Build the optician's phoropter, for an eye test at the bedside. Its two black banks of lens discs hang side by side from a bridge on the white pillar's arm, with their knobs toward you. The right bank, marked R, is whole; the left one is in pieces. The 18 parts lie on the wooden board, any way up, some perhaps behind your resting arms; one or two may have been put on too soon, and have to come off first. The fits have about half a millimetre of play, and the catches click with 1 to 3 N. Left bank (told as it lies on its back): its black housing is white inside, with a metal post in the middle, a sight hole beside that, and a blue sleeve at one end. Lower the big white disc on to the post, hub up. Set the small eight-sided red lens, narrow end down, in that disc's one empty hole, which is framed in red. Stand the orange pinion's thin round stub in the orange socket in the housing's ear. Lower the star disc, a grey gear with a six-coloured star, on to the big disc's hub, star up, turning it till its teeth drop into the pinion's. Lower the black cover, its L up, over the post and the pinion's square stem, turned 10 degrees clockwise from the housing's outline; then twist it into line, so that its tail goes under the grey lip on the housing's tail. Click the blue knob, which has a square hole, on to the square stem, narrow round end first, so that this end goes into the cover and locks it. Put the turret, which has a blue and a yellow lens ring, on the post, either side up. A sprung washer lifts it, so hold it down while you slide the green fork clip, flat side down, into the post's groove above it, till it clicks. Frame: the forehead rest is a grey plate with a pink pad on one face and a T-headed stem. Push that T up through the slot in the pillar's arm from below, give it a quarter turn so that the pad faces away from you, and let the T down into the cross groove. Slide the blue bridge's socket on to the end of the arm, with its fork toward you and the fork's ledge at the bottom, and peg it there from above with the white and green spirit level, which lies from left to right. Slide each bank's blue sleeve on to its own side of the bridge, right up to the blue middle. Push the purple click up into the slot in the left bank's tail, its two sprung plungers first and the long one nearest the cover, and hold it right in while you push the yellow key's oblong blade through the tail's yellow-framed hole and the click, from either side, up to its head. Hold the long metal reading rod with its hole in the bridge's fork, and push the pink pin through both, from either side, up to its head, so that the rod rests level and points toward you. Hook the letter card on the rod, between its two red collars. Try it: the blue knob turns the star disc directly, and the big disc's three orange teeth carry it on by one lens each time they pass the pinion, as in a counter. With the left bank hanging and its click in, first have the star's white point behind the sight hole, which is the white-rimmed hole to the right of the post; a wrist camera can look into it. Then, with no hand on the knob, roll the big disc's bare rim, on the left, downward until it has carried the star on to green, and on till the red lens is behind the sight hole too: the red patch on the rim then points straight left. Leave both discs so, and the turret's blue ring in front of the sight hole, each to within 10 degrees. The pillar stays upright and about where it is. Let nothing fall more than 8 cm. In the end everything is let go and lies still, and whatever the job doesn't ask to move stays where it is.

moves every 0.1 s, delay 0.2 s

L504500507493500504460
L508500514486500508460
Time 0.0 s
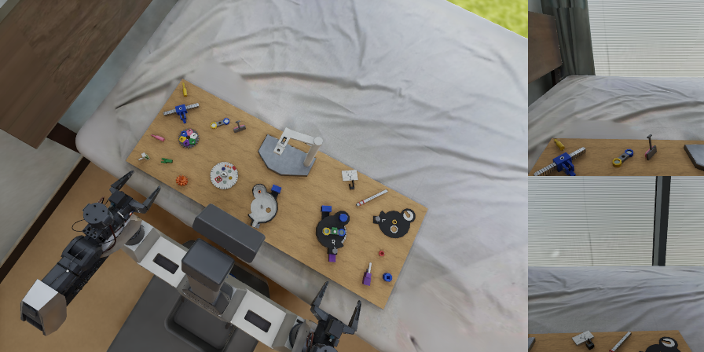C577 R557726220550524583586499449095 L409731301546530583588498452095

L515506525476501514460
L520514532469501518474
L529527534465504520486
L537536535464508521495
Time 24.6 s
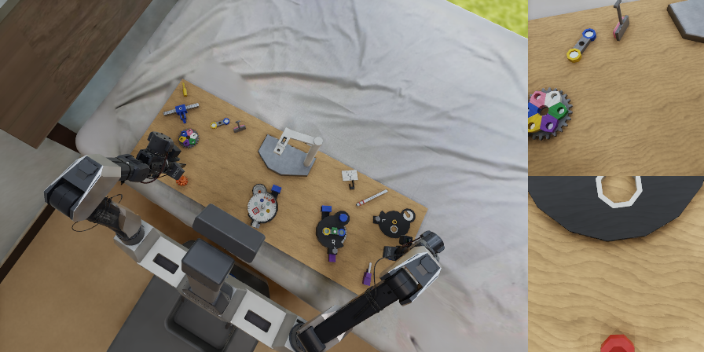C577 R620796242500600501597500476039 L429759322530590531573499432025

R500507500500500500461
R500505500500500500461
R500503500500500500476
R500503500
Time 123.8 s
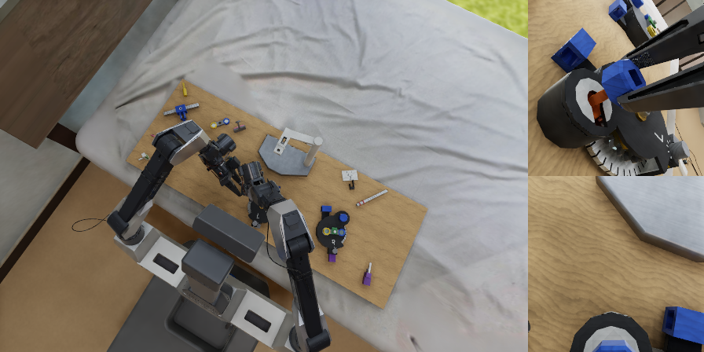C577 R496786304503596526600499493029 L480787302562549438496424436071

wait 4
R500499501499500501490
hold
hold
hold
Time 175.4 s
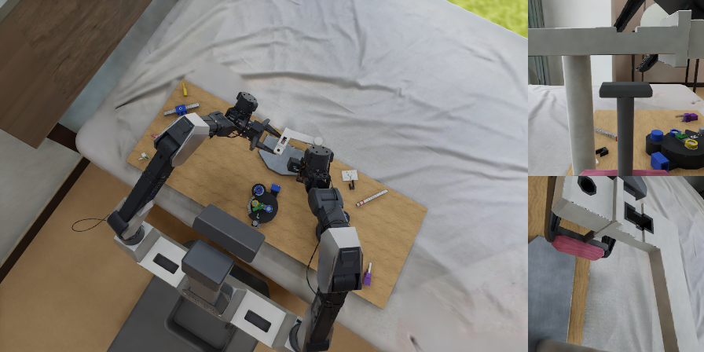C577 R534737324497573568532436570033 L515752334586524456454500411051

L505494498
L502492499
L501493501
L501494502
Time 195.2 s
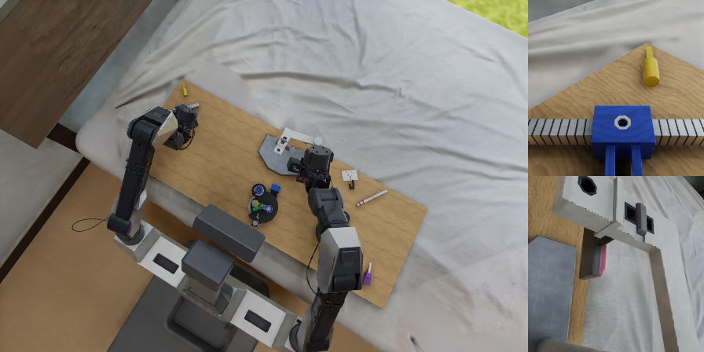C577 R534737324497573568532436570033 L416796382480571568596499529042

L497507506
L497507505
L498507505
L498506505
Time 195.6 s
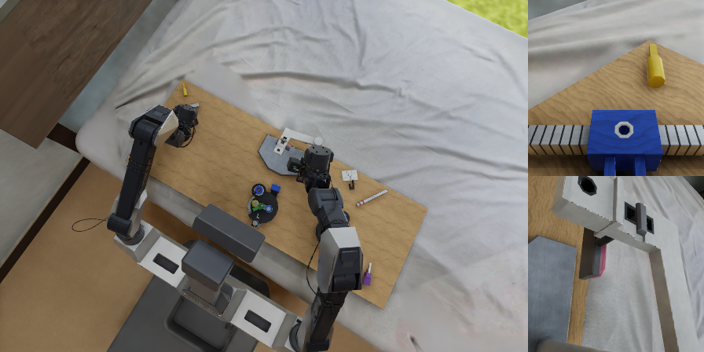C577 R534737324497573568532436570033 L415798384479571568596500530042

L498506504
L499504502500500500460
L499502501500501500460
L500500500500501500472
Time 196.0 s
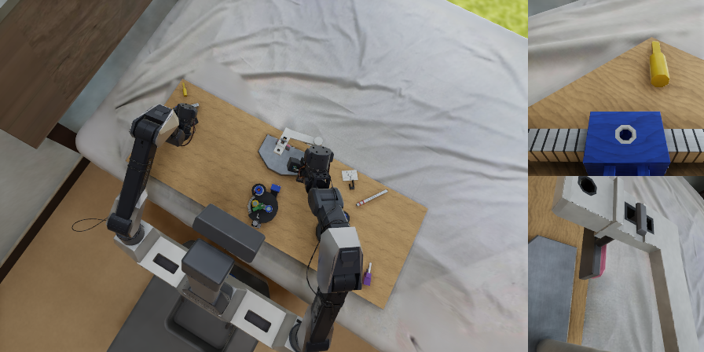C577 R534737324497573568532436570033 L415800386479571568595500530042

L500500500500500500478
L500500500500500500478
L500500500500500500478
hold
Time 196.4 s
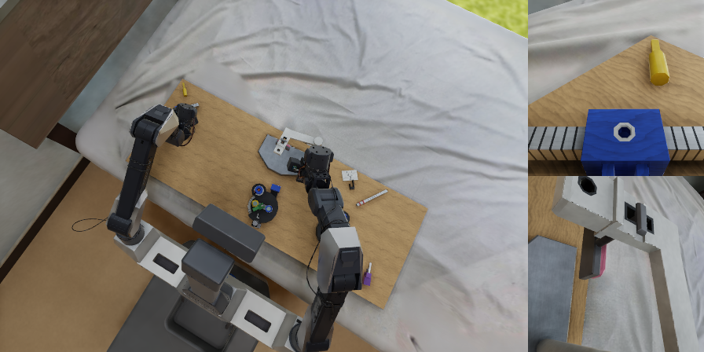C577 R534737324497573568532436570033 L415800386480571568596500529022

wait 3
R499494500502492496500 L500491500
R498488501504483492500 L500482500
R495483502506474487500 L505470497501501500490
R493478503508468484500 L510460495502502499490
R491478503510465482500 L520458484502504499490
R490480504512463481500 L529458474502506499490
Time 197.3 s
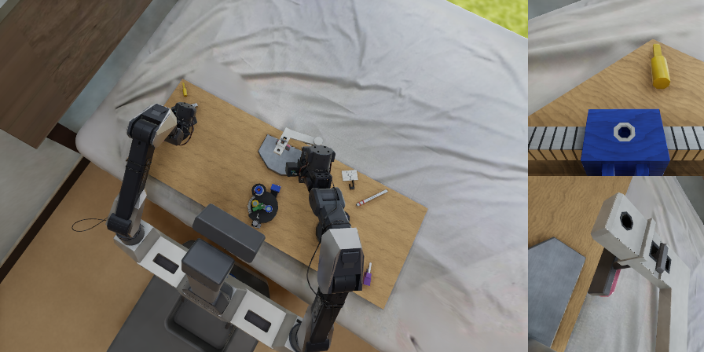C577 R530735324488572569506431573033 L414797385479572566596502529022

R491482503513465483500 L538461463500509498490
R493482504514468484500 L541462458500511498490
R495487503512474487500 L543462456500512498490
R496490503510480490500 L543463455500511498490
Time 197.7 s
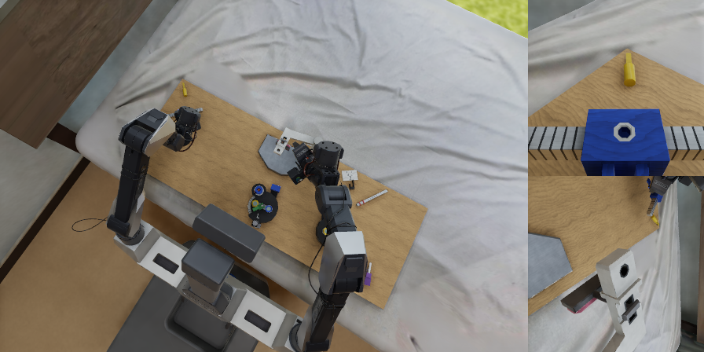C577 R524725325467564569447427542033 L423784372484573566598502521022

R499496502504490494500 L544463455501512498490
L544464454501512498490
R501502501 L545464454501512497490
R501502500 L545464455501513497490
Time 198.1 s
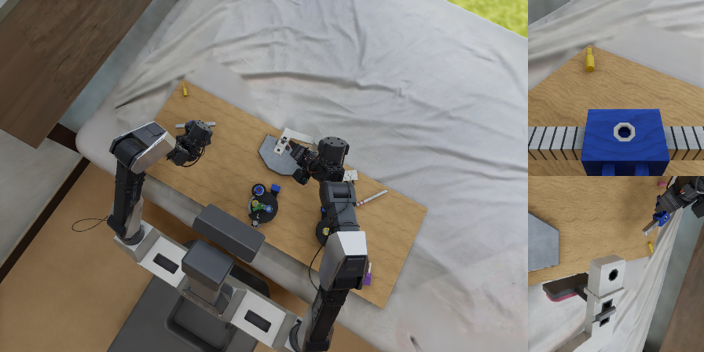C577 R523721326458562567430431520033 L437772355492575566600503508022

L548464458502513497490
L551464460502513497490
L555465463501514497490
L557466465501514497490
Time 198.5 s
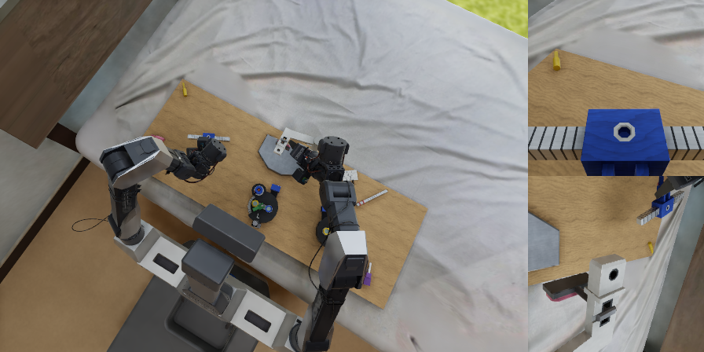C577 R523721326458562567430431520033 L452761339501575566600504494022

L557467467501513497490
L557468467501513497490
L556470467501513498490
L555470466501513498490
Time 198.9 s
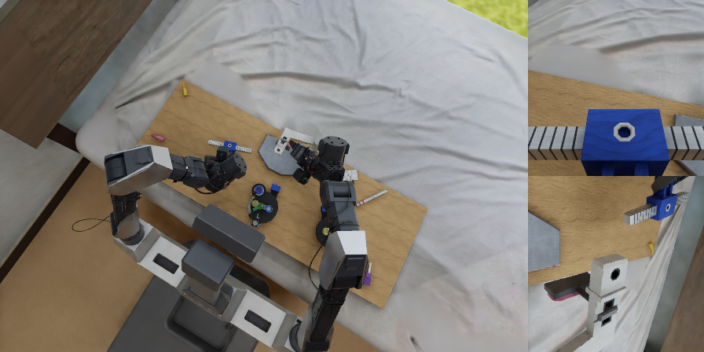C577 R523721326458562567430431520033 L470750328512574566598502480022

L554471466502513498490
L552473467502512498490
L543478472501510498490
L535483477501508499490
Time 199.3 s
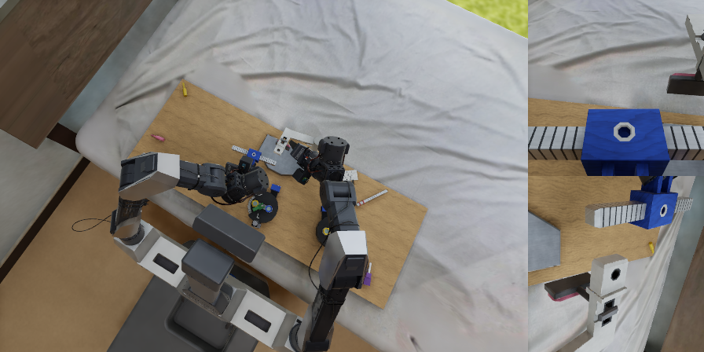C577 R523722326458562566430431520033 L492737316525572565593501463022

L519491487501505500490
L508497493
L501499497
L501499498
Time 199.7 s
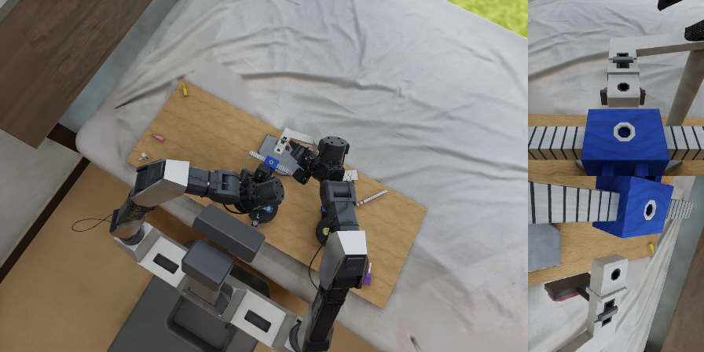C577 R523722326458562566430431520033 L503732309532571563589500455022

L501498499
L500498499
L500498499
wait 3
L501503505500499499490
L502506508
L501507508
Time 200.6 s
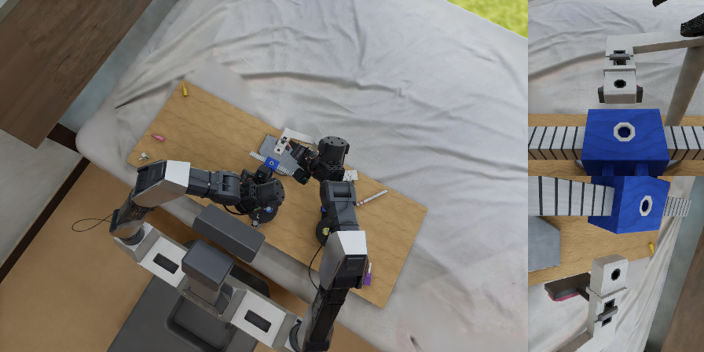C577 R523722326458562566430431520033 L504732308532571563589500454022

L501507509
L503505508500500499490
L503505509
L502505507
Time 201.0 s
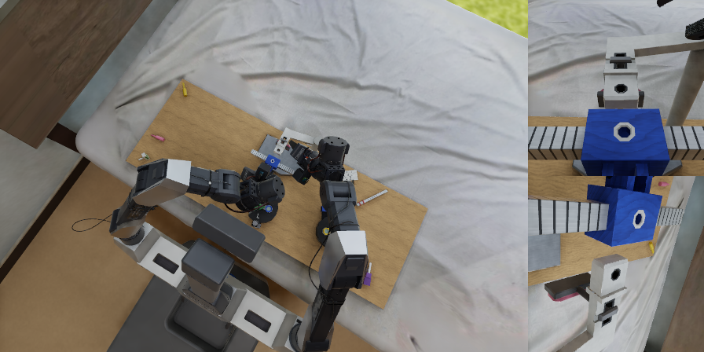C577 R523722326458562566430431520033 L505733311533570563589500454022

L502504508
L504503508
L503502506
L502502504
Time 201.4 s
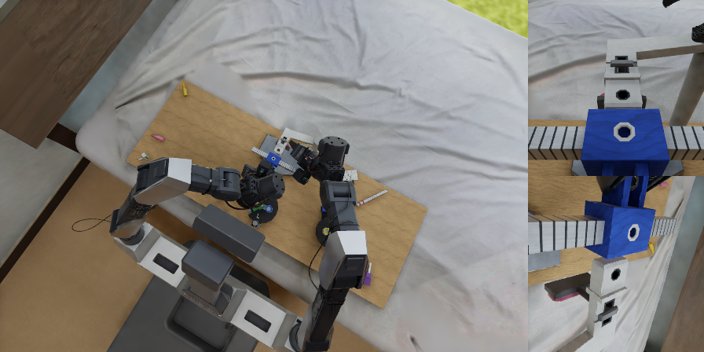C577 R523722326458562566430431520033 L505734313533570563589499454022

L501502502
L501502502
L501502502
L501501502
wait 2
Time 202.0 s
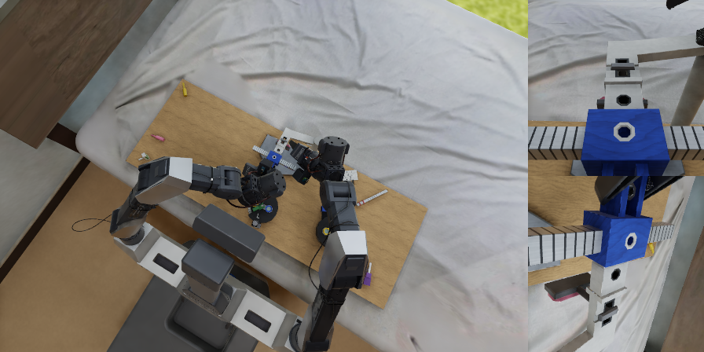C577 R523722326458562566430431520033 L506735314533570563589499454022

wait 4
L501500500
L501501501
L501501501
L501501502
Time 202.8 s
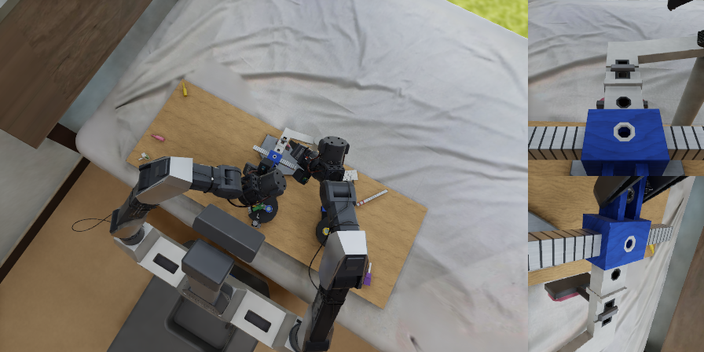C577 R523722326458562566430431520033 L506735314533570563589499454022

L502500503
L502500504
L502500506
L503500507
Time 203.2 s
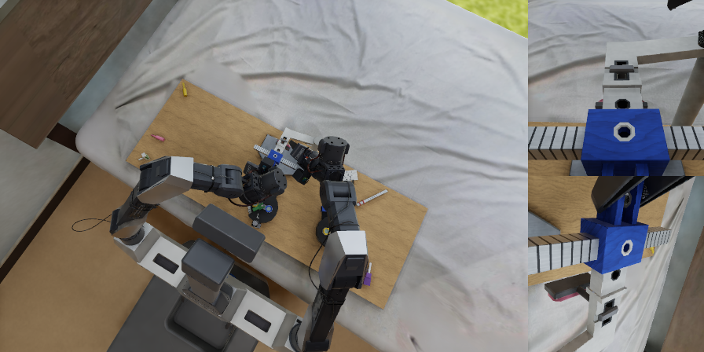C577 R523722326458562566430431520033 L507735315533570563589499454022

L504500507
L504500507
L503500506
L503500506
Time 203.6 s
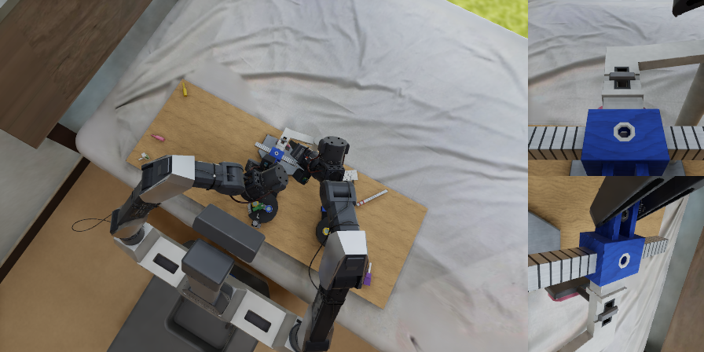C577 R523722326458562566430431520033 L508735317533570563589499454022

L503500506
L502500504
L502500504
L502500504
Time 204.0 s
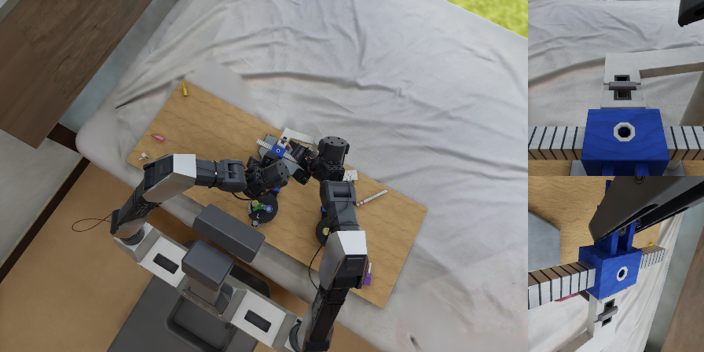C577 R523722326458562566430431520033 L509735320533570563589499454022

L501500503
L501500502
L501500502
L501500502
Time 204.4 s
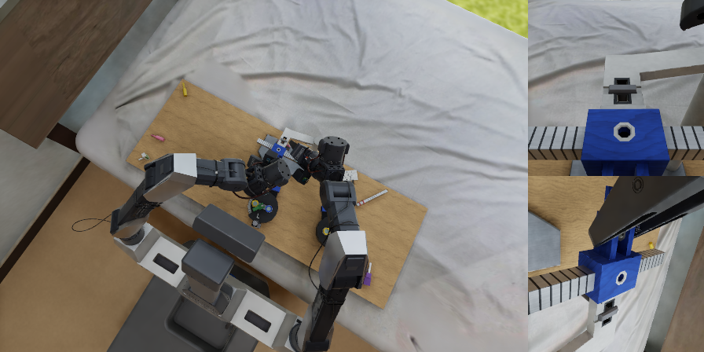C577 R523722326458562566430431520033 L509735320533571563589500454022

hold
L500500500
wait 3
L499500497500501501490
L499500494
L499500495499501501514
L499500496499501501509
L499500497500501501507
L499501497
L499501497
L498501497
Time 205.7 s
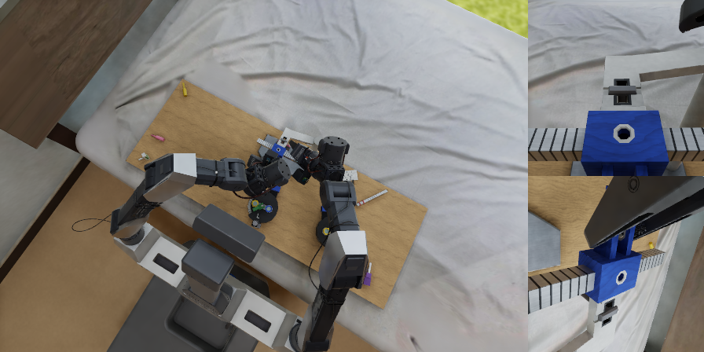C577 R523722326458562566430431520033 L509735320533571563589500454031

L499500497
L499501497
hold
hold
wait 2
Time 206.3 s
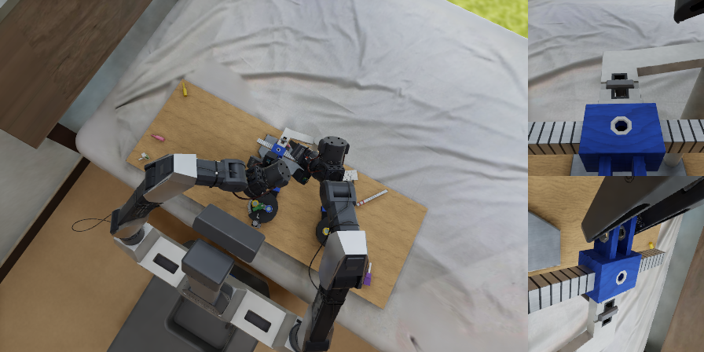C577 R523722326458562566430431520033 L509735319533571562588500453031

L498493496
L495487491500499499500
L490482488500500500500
L486479488500501501500
L476487498499502506500
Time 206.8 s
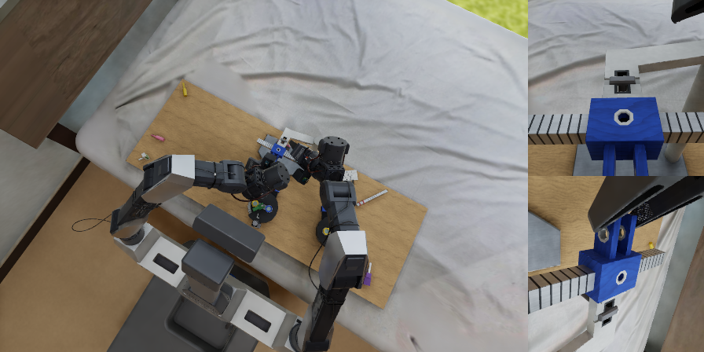C577 R523722326458562566430431520033 L508734318532572562588501453031

L468496507498503510500
L456508519497504514500
L448515527497504517500
L441516528496503518500
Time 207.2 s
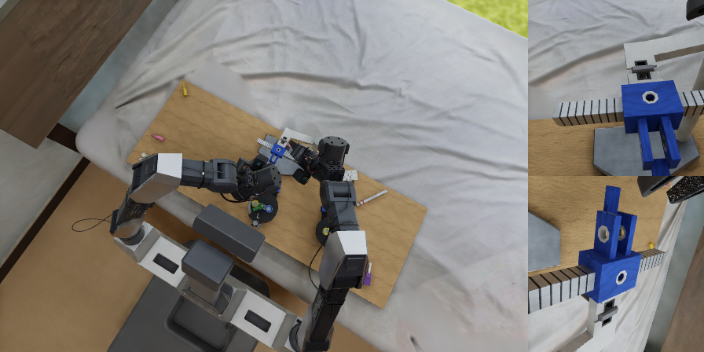C577 R523722326458562566430431520033 L498731315527576559585509448031

L440515524494503517500
L438514519493503516500
L436513515493502516500
L435512509492502515500
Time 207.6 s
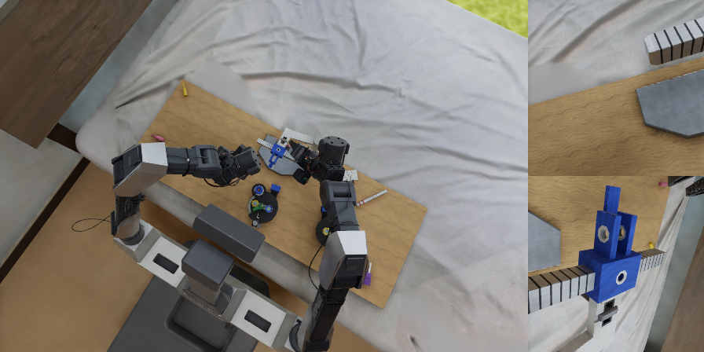C577 R523722326458562566430431520033 L477738323512585551575526440031

L436511504490502514500
L438513503489502513500
L441515504489501512500
L445523510488500511500
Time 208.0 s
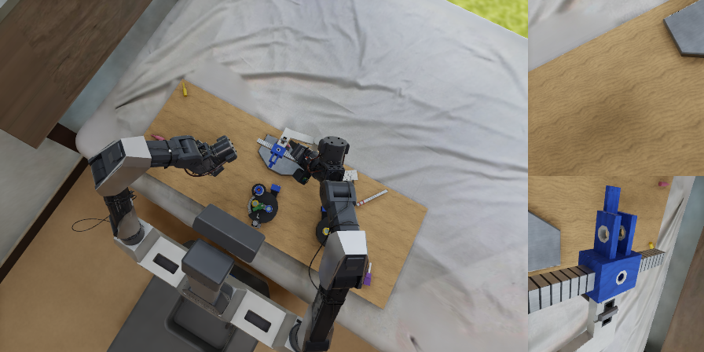C577 R523722326458562566430431520033 L456744324498591540565532432031

L448529515488500509500
L450534522488498507500
L449538524488498506500
L447538523488497503500
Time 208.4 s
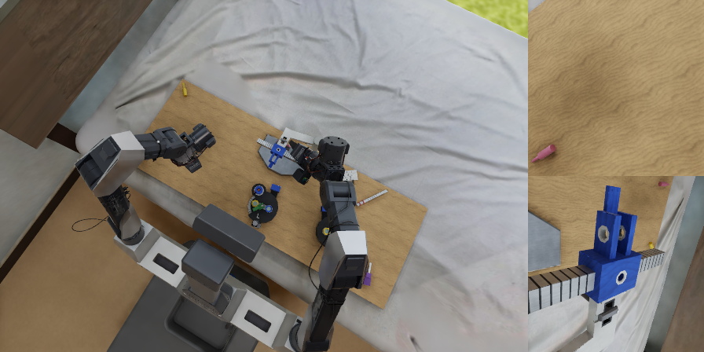C577 R523722326458562566430431520033 L434753327486596523555527421031

L443537519488497502500
L439534516490497500500
L438533511491497498500
L435529506493497496500
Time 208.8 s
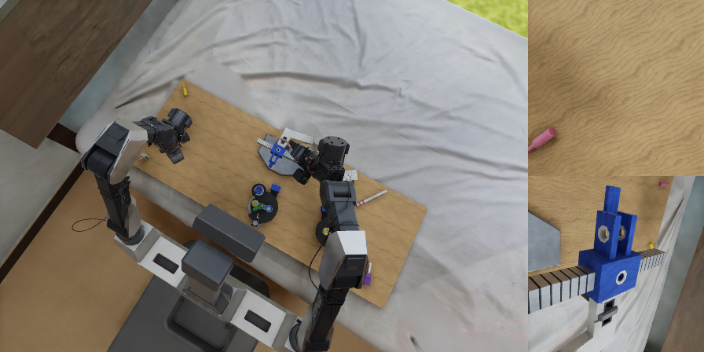C577 R523722326458562566430431520033 L416767335485599508551515415031

L434527502494497495500
L435523497497496495500
L437521494498496494500
L447516491499496495500
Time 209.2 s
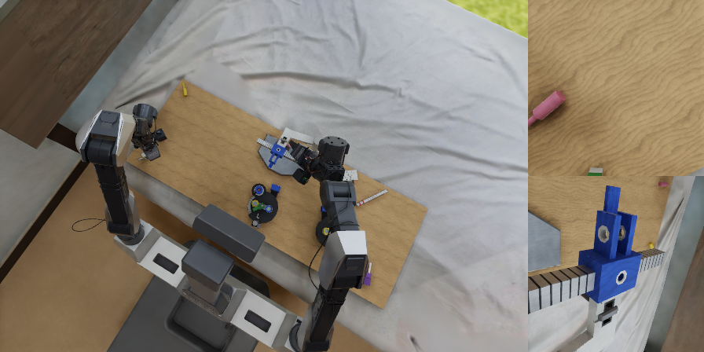C577 R523722326458562566430431520033 L397776338492600501549505413031

L455513491500496496500
L474508493500497498500
L487504496499496500500
L497502499
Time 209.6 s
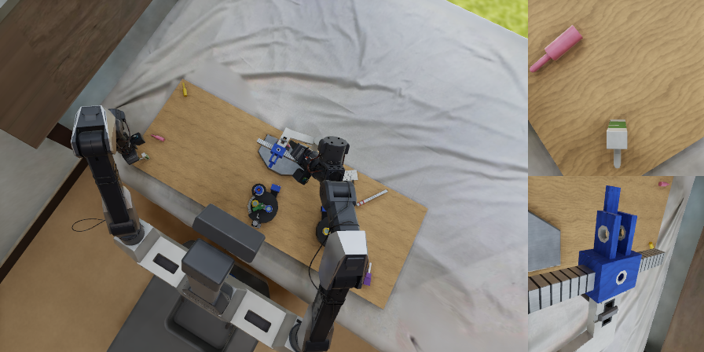C577 R523722326458562566430431520033 L377782336500600501549501413031

hold
hold
L505505504500501500500
L512509508
L516514510500503500500
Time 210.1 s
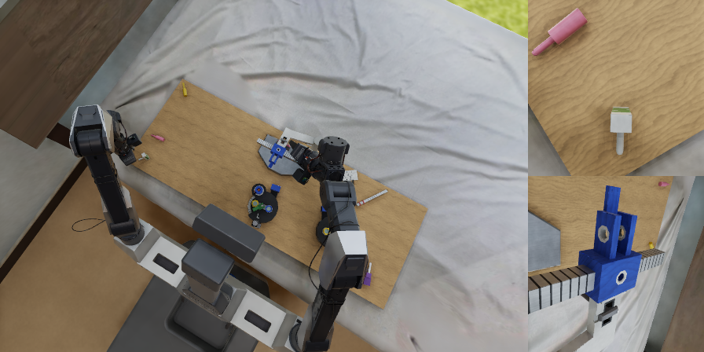C577 R523722326458562566430431520033 L375783335500600500551500414031

L514515509500503501500
L511513506
L507512503499502500500
L504511502
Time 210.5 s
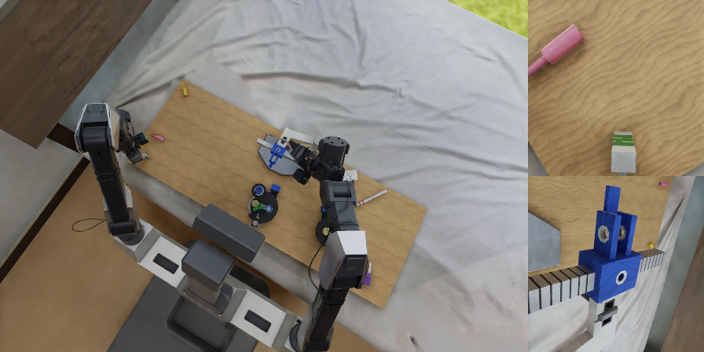C577 R523722326458562566430431520033 L379787338500600501550501413031

L502510501
L501509501
L501507500
L501507500
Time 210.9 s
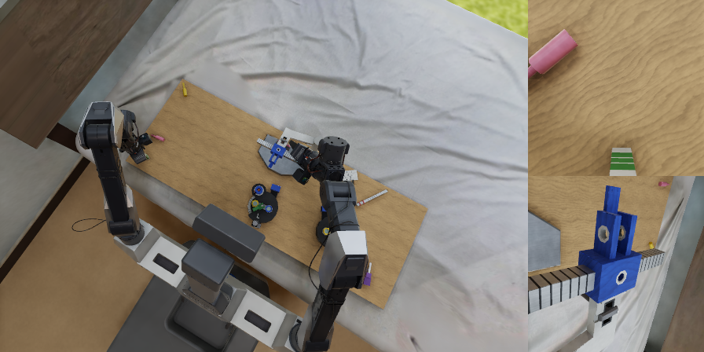C577 R523722326458562566430431520033 L381791339500600500548500412031

L501508499
L500508499
L500505498499500500469
L500503499500500500469
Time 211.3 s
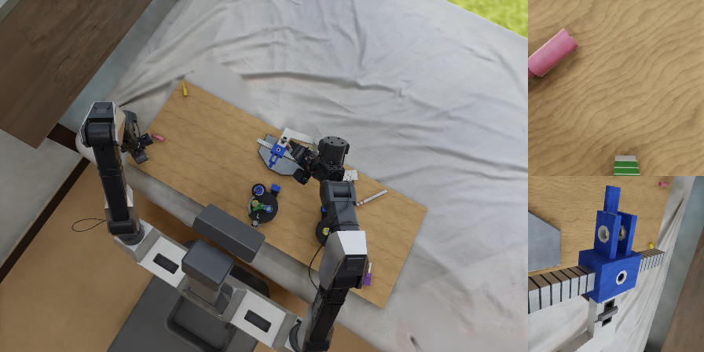C577 R523722326458562566430431520033 L382793339500600501548500412031

L500501500500500500483
L500501500500500500486
L500501500500500500486
L500501499500500500486
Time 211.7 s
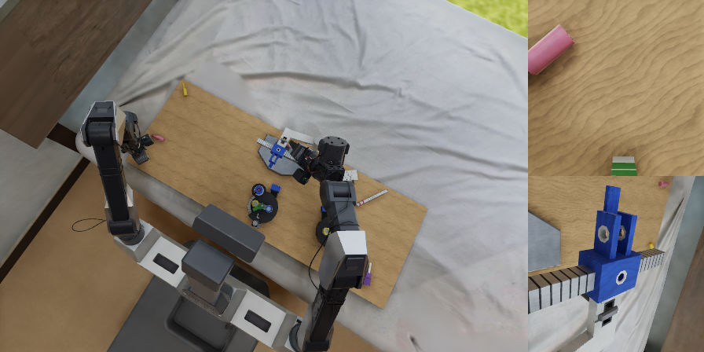C577 R523722326458562566430431520033 L382794339500600500548500412014

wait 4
R500498498496508505500 L499492501
R499497495491515509500 L499484501
R498498492486522513500 L504472502502501498490
R497496490483527517500 L509464506504503497490
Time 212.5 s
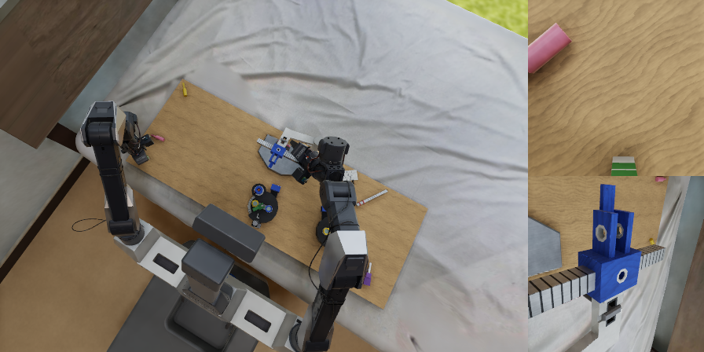C577 R523722326459563567433430526033 L382794338500600499548499412014

R497498490481531519500 L523461506506506492490
R498501490481533519500 L535462507507508488490
R497501491483532517500 L547463505507511485490
R498501491484532515500 L554464504507513482490
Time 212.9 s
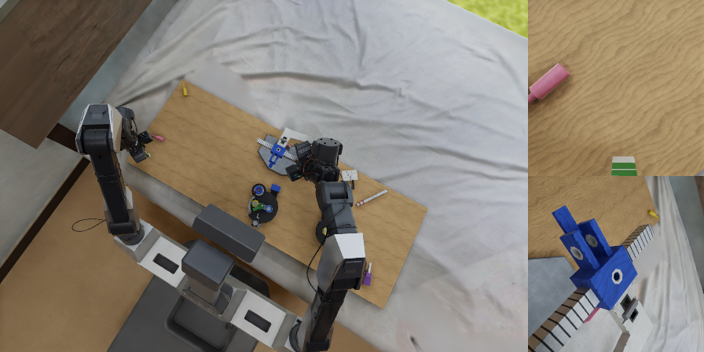C577 R525724323470571563470430565033 L386783338506600500545497411014

R497501493488526512500 L557464503507514481490
R496502495492520509500 L557465503506514481490
R497502497496510504500 L558465502505514480490
R497501499 L558466501504514480490
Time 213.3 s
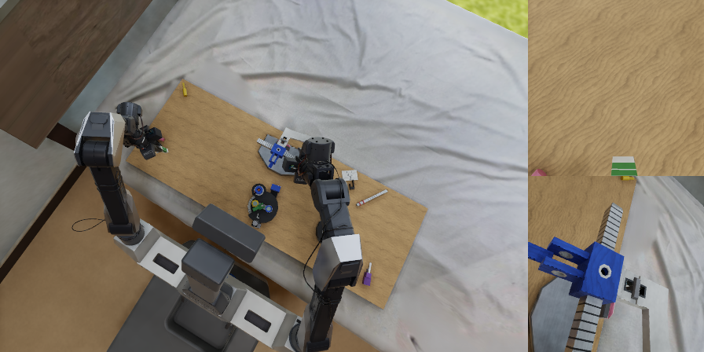C577 R525724319483580558524446581033 L408770339534594504529494404014

R498500499 L557467500503515480490
R498500499 L557468500502515479490
L557468499501515479490
L557469499501515480490
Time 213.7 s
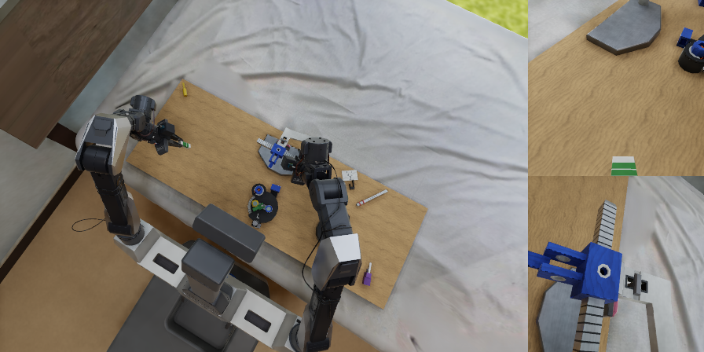C577 R525724318484581557529449581033 L431757339560580499509492401014

L557470498499515480490
L558470498498515480490
L557471498498516480490
L557472497498516480490
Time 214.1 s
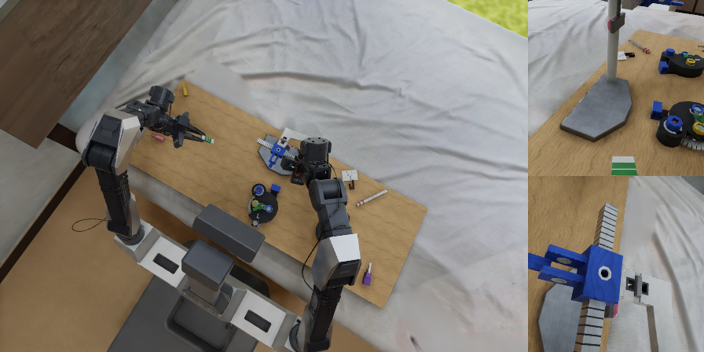C577 R525724318484581557529449581033 L453744339579559485487493401014

L555474497497516481490
L553475497496516482490
L544481497496513485490
L536487498497510488490
